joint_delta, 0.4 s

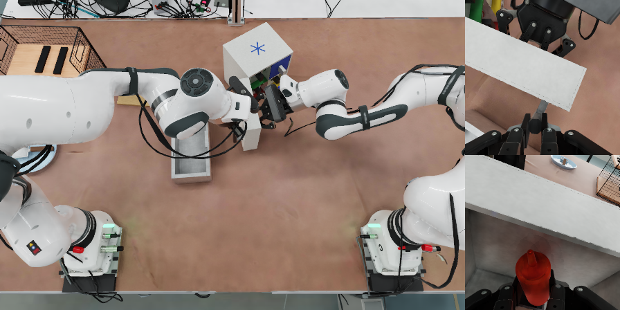R joints -36 79 68 -126 -80 166 -41, 397 -34 115, -5 79 -61, 89 31 34, 34. L joints -48 4 -11 -132 5 153 -7, 319 21 207, 16 -25 -96, -82 -57 1, 17. Camera -90 27 1044, 34 0 -94, 0 -100 0

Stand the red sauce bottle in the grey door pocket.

R497500498494499498500466 L500500500500500500500483
